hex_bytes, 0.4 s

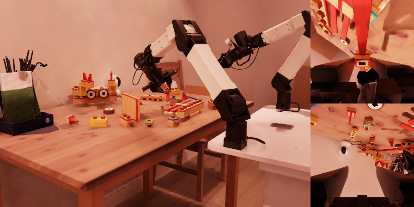R 299 133 1519, -86 48 18, -13 14 -98, 49. L 52 232 1382, 44 63 64, -86 49 12, 31. Camera 334, 0 21 98, 100 0 0

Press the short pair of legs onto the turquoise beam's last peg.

7EC84185C7A476A9786E67B27A57FC8B37936B2CAB
